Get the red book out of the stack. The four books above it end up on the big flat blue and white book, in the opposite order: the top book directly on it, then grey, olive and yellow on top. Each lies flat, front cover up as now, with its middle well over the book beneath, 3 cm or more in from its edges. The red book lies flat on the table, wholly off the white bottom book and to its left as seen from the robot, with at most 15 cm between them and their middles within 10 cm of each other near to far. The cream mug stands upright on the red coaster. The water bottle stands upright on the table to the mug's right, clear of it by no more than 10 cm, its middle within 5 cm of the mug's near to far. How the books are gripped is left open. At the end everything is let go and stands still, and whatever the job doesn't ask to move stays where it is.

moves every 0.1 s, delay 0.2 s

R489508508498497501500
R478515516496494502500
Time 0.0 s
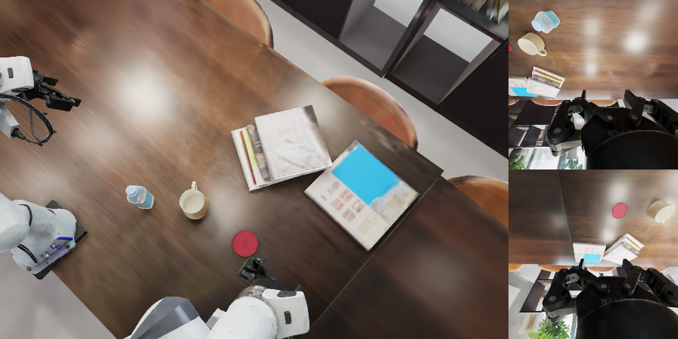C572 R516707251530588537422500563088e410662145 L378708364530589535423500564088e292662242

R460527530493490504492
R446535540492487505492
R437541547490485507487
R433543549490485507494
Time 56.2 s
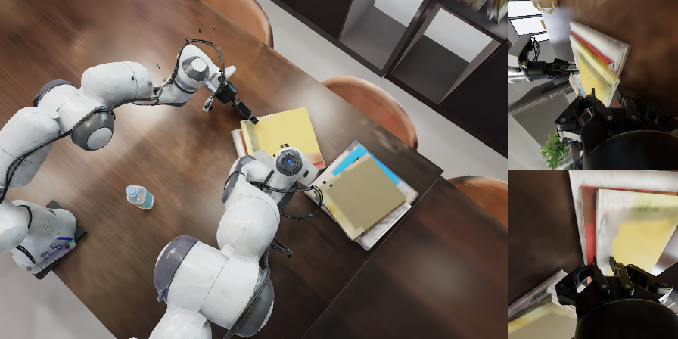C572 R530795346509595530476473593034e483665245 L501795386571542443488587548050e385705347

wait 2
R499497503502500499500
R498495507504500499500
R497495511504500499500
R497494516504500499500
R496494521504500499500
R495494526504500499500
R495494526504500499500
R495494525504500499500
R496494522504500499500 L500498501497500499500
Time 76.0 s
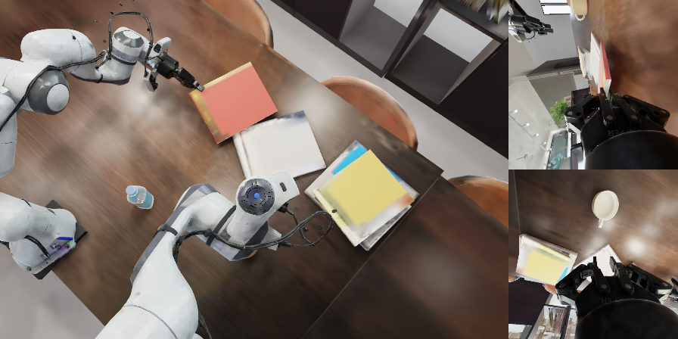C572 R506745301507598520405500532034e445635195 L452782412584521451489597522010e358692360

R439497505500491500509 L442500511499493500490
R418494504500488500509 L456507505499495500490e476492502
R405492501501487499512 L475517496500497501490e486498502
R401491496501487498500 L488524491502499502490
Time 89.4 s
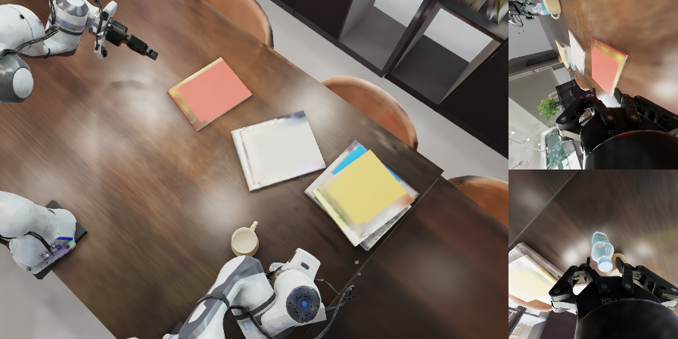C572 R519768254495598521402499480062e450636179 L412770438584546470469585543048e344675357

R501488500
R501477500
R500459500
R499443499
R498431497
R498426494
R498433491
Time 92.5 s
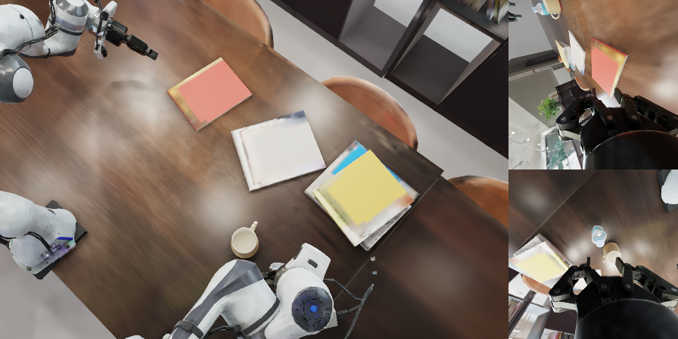C572 R519738254496598521402500480062e435641165 L412770438584546470469585543048e344675357

hold
hold
hold
hold
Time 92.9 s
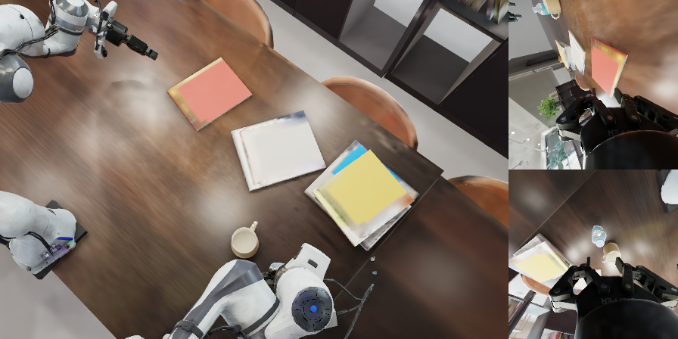C572 R519738254496598521402500480062e435641165 L412770438584546470469585543048e343675357

done
